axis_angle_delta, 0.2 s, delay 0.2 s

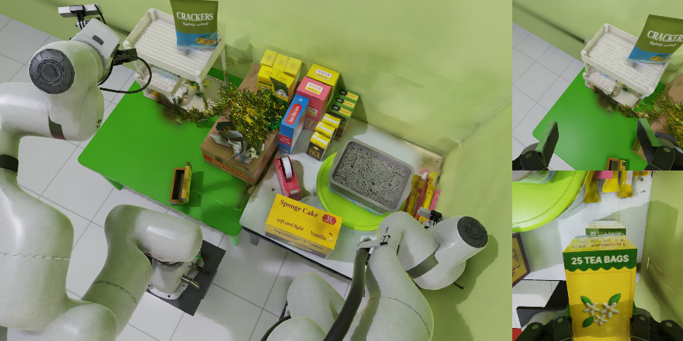R 265 -406 184, -1 3 -100, 4 -100 -3, 54. L 317 509 543, 58 40 -71, 57 -82 1, 91. Camera -68 -78 1239, 35 17 -92, 43 -90 0

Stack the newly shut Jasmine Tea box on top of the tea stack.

right position: 0.0 -0.5 -2.6; rotation: -0.82 -0.25 -0.52 2.2; gripper: 5.4
left position: 0.0 0.0 0.0; gripper: 9.1
